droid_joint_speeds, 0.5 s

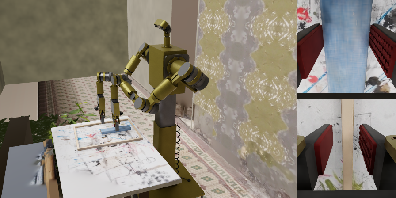R joints -52 100 -149 81 28 -108 -117, 449 -143 29, 0 -1 -100, 2 -100 1, 28. L joints -127 -114 162 -72 -29 105 99, 375 9 32, 0 0 -100, -4 100 0, 47. Torso joints 248. Base. Camera 673 1676 859, -29 -89 -34, -95 31 0

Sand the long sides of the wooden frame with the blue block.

[-0.01, 0.00, 0.00, -0.01, -0.01, 0.01, 0.00, 0.63, -0.07, -0.01, -0.01, -0.04, -0.07, 0.06, -0.04, 0.96, 0.000, 0.000, 0.000, 0.000]
